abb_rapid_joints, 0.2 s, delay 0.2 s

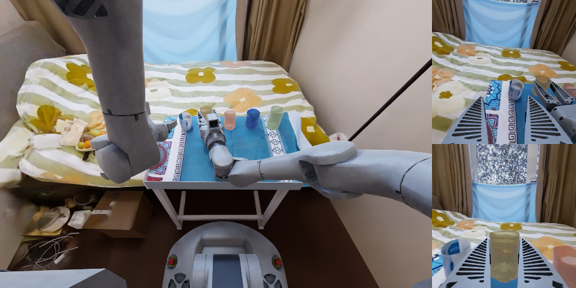R joints 0 -9 -112 -59 70 36 -51, 699 82 87, 97 22 -12, 22 -98 0, 59. L joints -68 -12 173 -142 112 -75 -55, 541 237 171, 84 1 -54, 7 -99 9, 86. Base. Head 0 51. Camera 47 25 631, 64 1 -76, 1 -100 -1
T_ROB_R: MoveAbsJ [0.5,-8.8,-111.6,-59.2,70.0,36.1,-51.3], vmax, fine, tool0;
T_ROB_R: g_MoveTo 59.0;
T_ROB_L: MoveAbsJ [-68.3,-11.9,173.2,-142.3,112.2,-75.5,-54.6], vmax, fine, tool0;
T_ROB_L: g_MoveTo 85.9;
Set_base [0.0,0.0,0.0];
Set_head [0.0,50.8];

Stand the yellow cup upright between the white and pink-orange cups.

T_ROB_R: MoveAbsJ [-1.6,-8.3,-109.7,-56.8,68.9,35.4,-49.7], vmax, fine, tool0;
T_ROB_R: g_MoveTo 54.8;
T_ROB_L: g_MoveTo 87.5;
Set_base [-0.1,-0.1,0.0];
Set_head [0.0,50.7];
